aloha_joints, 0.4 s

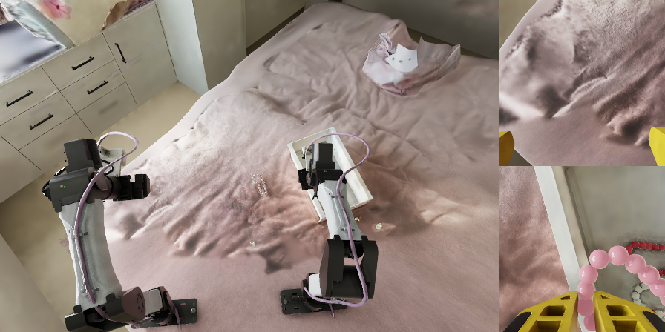R joints -7 82 62 -37 -1 -8, 361 -268 142, 54 -4 -84, 2 -100 6, 10. L joints 14 78 101 -84 6 12, 280 281 306, 48 1 -88, 1 -100 -1, 94. Camera -117 -39 979, 54 -3 -84, -8 -100 -2
[0.240, 1.370, 1.757, -1.467, 0.097, 0.201, 1.00, -0.115, 1.432, 1.074, -0.643, -0.023, -0.141, 0.11]

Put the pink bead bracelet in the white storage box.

[0.240, 1.370, 1.757, -1.467, 0.097, 0.201, 1.00, -0.239, 1.662, 1.253, -0.582, -0.137, -0.501, 0.07]
